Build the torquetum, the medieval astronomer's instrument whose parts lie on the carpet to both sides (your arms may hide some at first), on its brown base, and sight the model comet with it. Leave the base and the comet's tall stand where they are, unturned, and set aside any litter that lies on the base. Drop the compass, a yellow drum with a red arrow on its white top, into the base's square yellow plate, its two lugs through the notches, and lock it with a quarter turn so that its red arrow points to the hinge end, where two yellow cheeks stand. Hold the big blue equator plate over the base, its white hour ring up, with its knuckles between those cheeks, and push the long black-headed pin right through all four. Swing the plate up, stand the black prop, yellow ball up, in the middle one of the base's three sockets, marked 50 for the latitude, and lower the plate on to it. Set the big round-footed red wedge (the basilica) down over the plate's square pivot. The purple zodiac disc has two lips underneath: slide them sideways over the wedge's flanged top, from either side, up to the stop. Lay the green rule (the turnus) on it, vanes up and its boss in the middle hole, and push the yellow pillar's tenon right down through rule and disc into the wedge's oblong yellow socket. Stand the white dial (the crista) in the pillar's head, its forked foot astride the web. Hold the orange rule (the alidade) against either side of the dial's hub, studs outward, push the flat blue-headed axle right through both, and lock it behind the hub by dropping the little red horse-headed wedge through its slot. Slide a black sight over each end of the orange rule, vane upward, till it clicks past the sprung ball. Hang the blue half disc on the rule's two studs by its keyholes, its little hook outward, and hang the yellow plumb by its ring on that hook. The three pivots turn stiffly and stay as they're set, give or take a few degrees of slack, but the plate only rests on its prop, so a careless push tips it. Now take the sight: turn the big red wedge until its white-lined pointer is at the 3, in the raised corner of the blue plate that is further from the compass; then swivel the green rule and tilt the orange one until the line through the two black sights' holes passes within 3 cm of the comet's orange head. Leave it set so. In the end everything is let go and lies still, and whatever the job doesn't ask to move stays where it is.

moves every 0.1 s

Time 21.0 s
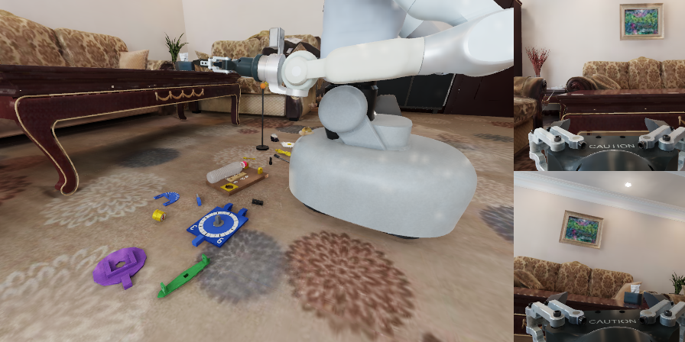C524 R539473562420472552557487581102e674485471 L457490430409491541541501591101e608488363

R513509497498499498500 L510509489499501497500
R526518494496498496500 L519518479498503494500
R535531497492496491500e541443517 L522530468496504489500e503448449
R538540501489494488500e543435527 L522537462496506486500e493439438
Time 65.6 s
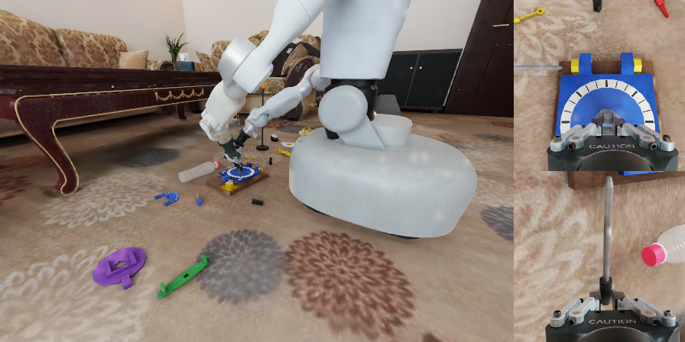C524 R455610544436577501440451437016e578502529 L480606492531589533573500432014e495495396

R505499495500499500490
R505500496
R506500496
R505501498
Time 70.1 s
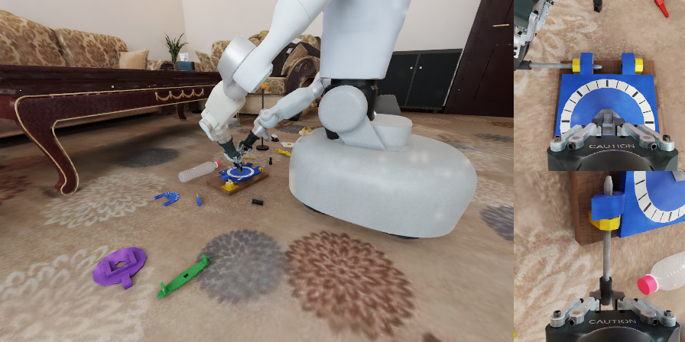C524 R467609534435576501441450437016e594504535 L480606492531589533573500432014e494495396

R499501495495498503490
R501502494495498502490
R503501493497498501490
R503501493
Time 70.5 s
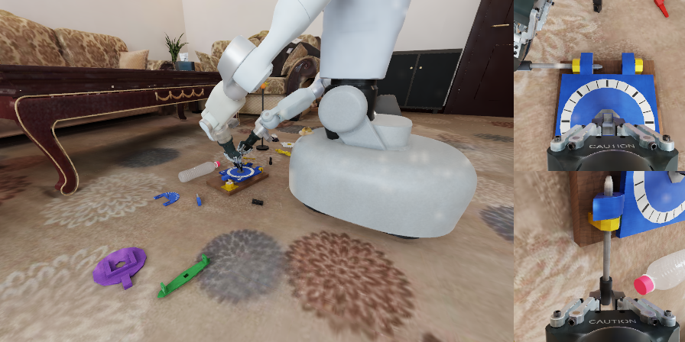C524 R468609534433574497443446438016e595504535 L480606492531589533573500432014e494495396

R505501490
R506502489
R500500500500500500490
R500500500
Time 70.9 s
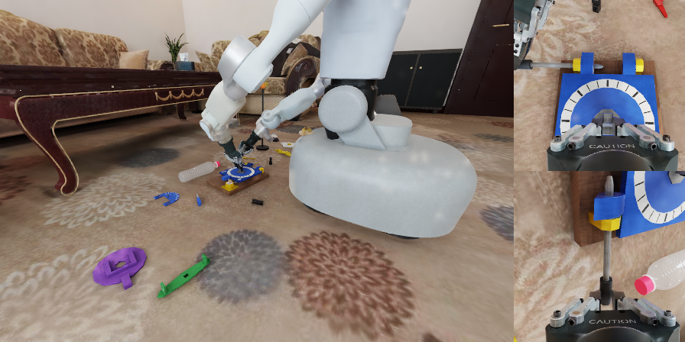C524 R468609534433574497443446438016e595504535 L481606492531589533573499432014e495495396

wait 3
R500502496500500498490
R500504494500499496490
R502503493499499497490
R504502491
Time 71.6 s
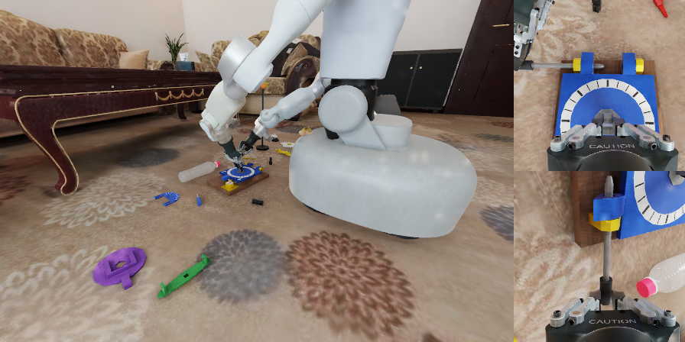C524 R469610533436576497442448438016e595504535 L481606492531589533573499432014e495495396

R506502490
R504501493
R504500494
R505500493
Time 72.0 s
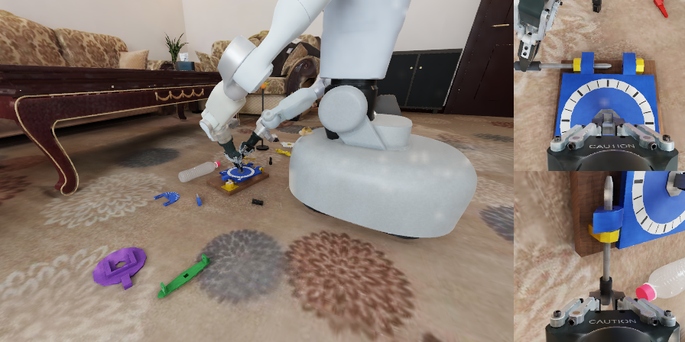C524 R471610531436577497441448438016e596504535 L480606492531589533573499432014e495495396

R505500492
R503501493
R504501493
R505501491
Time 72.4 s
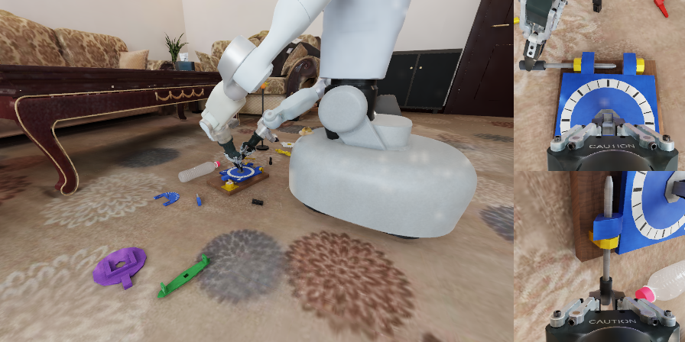C524 R472610530436576497441448438016e598505535 L480606492531589533573499432014e495495396

R506501490
R504501492
R504501492
R505501491
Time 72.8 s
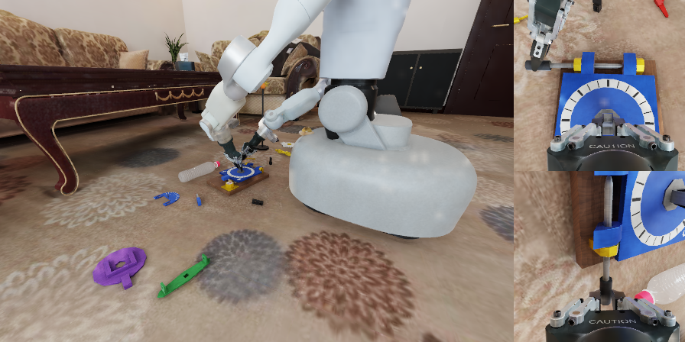C524 R474610528436576497441448438016e600505535 L480606492531589533573499432014e495495396

R504501492
R504501492
R505501491
R504501492
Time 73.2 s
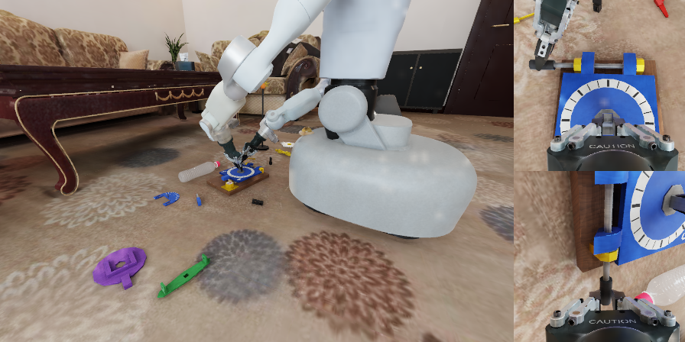C524 R475610527435576498441448438016e602505535 L480606492531589533573499432014e495495396

R503501492
R502501493
R502501493
R501501493
R501501492
R501501493
R501501493
R501501493499499500514
R501501493499499500513
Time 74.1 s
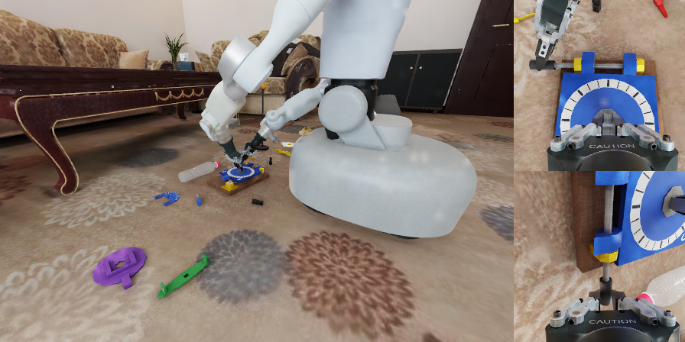C524 R476610526436576497441448438021e602505535 L481606492531589533573499432014e495495396

R501501493500499500511
hold
hold
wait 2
R496500506
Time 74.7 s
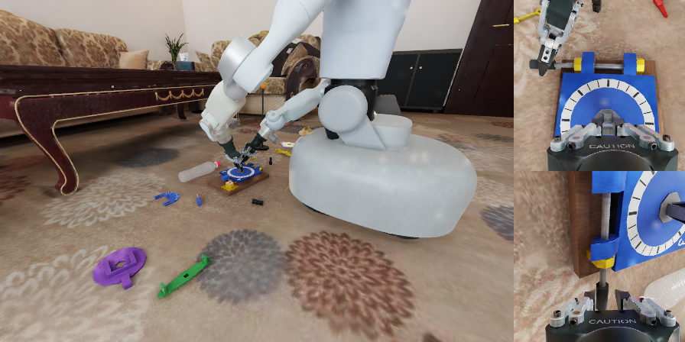C524 R476610525435576496442448438027e602505535 L481606492531589533573499432014e495495396

R492500510499500501500
R493499508
R494500508
R493499507
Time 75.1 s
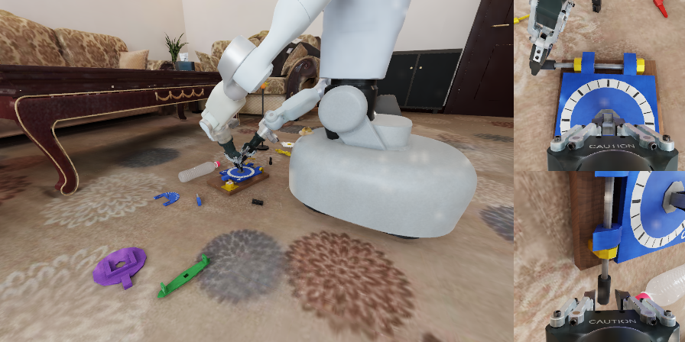C524 R473610528435576496442447438027e600505535 L481606492531589533573499432014e495495396

R492498509
R496499506
R496499505499500501500
R495499505
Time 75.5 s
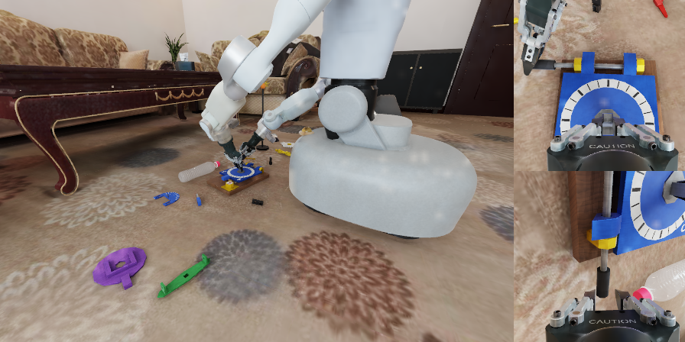C524 R471610530434575495443446438027e598505535 L481606492531589533573499432014e495495396

R494499508
R493499507
R495499505
R498499503499501500478
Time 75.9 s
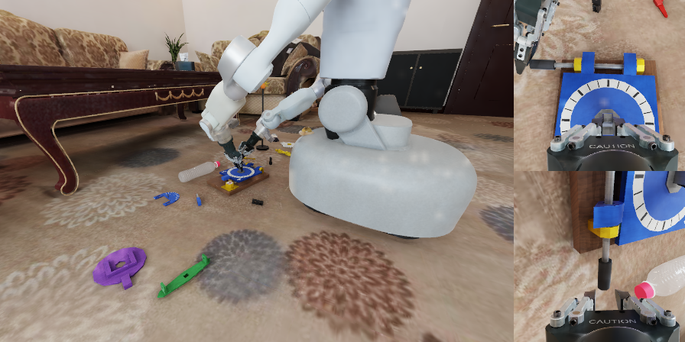C524 R470610532434575495443446438024e596504535 L481606492531589533573499432014e495495396

R500499501499501500478
R499499501499500500486
hold
hold
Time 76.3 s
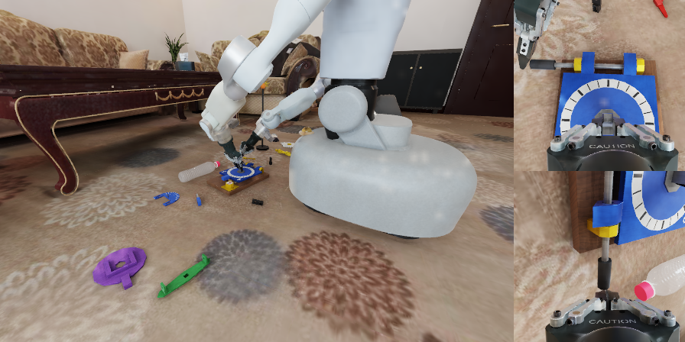C524 R470610532434575494443446439002e596504535 L481606492531589533573499432014e495495396

hold
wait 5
R503500498
R505501496
R506501495
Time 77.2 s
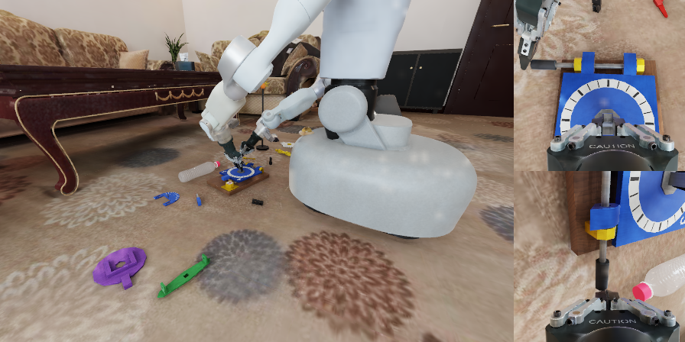C524 R470609531434575494443445439002e597504535 L481606492531589533573499432014e495495396

R507501496
R507501495
R507502495
R507501494
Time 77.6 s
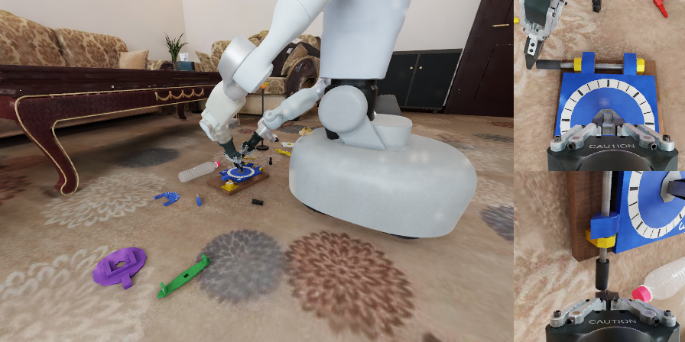C524 R472609529434575494443445439002e599505535 L481606492531589533573499432014e495495396

R507501494
R507502494
R507502495
R508502494
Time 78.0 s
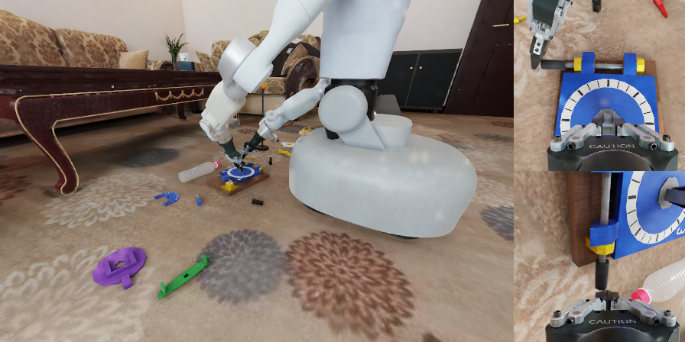C524 R473609528434575495443445439002e601505535 L481606492531589533573499432014e495495396

R508503493
R509504491
R510504490
R500500500500500500500
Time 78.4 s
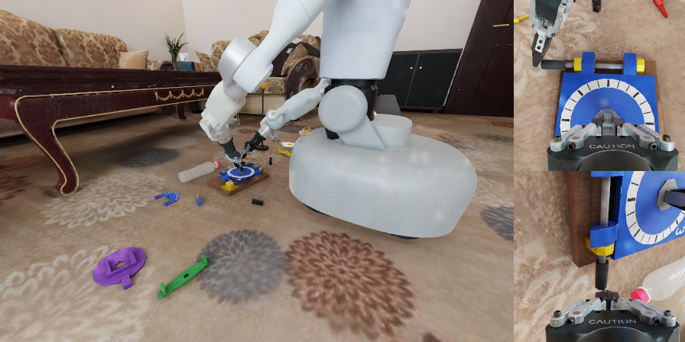C524 R474608528433574496443445439002e602505535 L481606492531589533573499432014e495495396

R500500500
hold
hold
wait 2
L501500500500498500490
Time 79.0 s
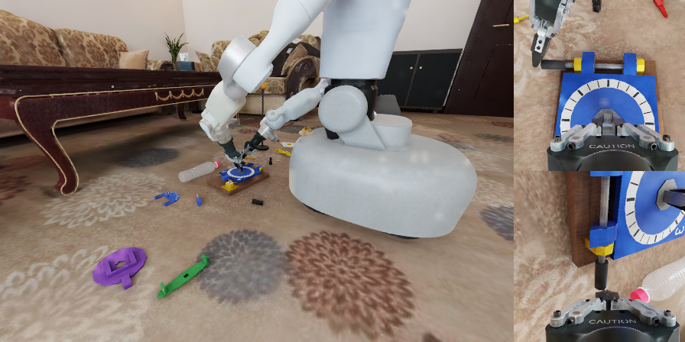C524 R474608528433574495443445439002e602505536 L481606492531589533574499432014e495495396

L502500500
L502501500
L502501500
L502500500
L502500499
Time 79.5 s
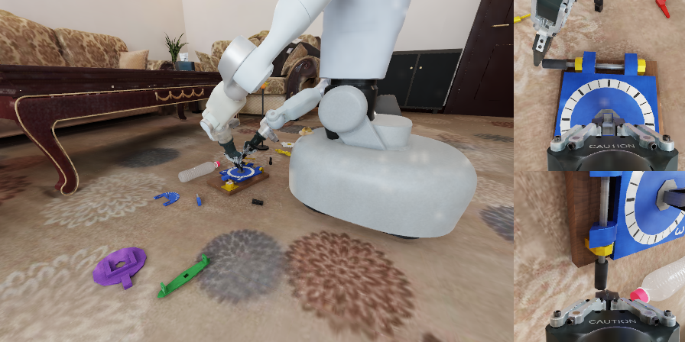C524 R474608528433574495443445439002e602505536 L481606492530589533574500433014e495495396

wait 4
L500500500
hold
hold
hold
R502502499
R504504497
R504504497
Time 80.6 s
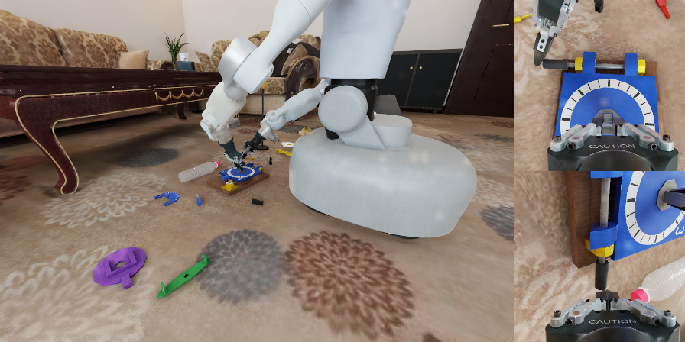C524 R474608528433574496443445439002e602505535 L481606492531589534575499433014e495495395

R506506495500499498500
R507507494
R508507492
R509506491
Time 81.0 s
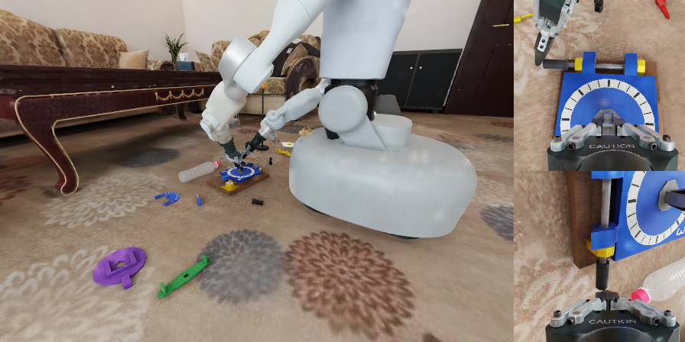C524 R475608527433574496443445439002e603505535 L481606492531589533575499433014e495495395

R510506490
R510506489
R500500500500500500500
R500500500
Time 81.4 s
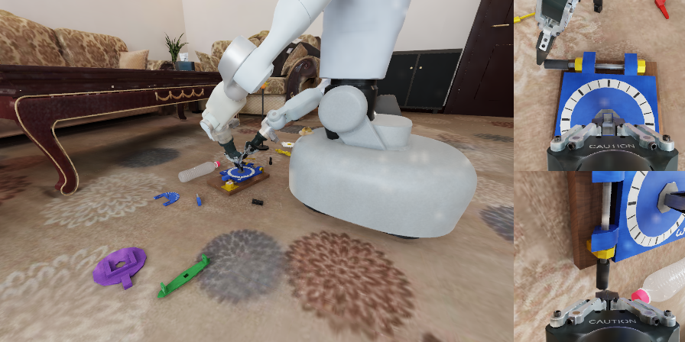C524 R475608527433574497442445439002e604505535 L481606492531589533574499433014e495495395

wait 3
R501503497
R502505495499499499500
R502507494
R504506493
R506504491499498499505
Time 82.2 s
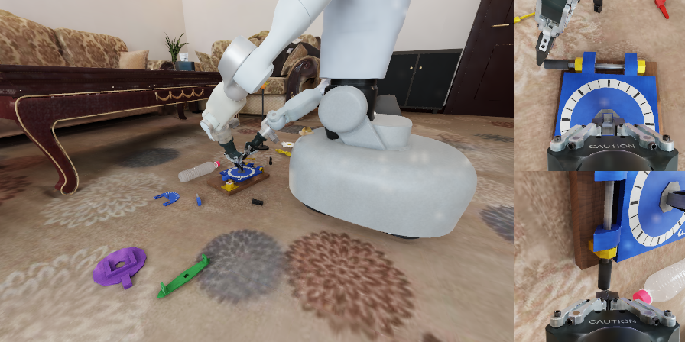C524 R475609528433574496442445439002e603505535 L481606492531589533574499433014e495495395

R507504489499498499505
R508504488
R508505488
R507506488
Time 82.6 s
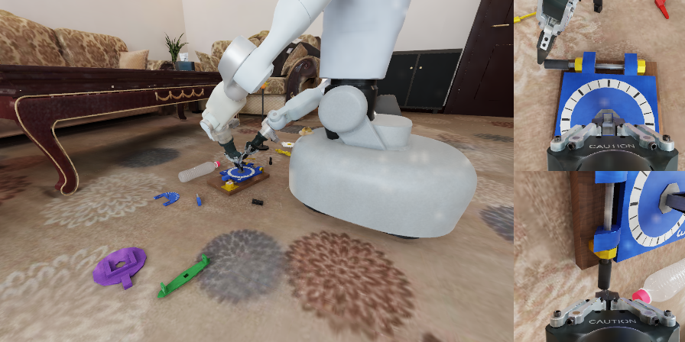C524 R476608527433574496443445439002e604505536 L481606492531589533574499433014e495495395

R500500500500500500500
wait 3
R501503497
R501505495499499498500
R501506494
R502505493
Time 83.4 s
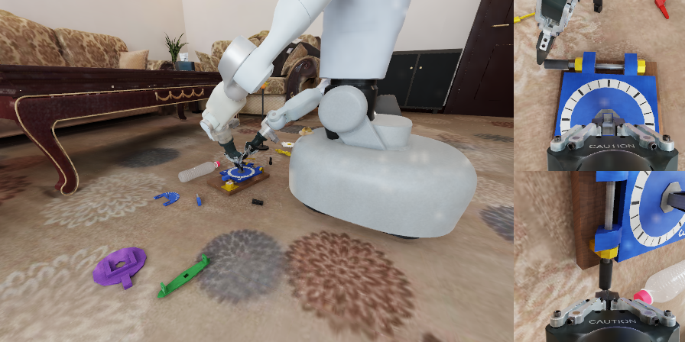C524 R476609528434575496442445439002e603505535 L481606492531589533574499433014e495495395

R504504491
R505504490
R506504489
R507504488
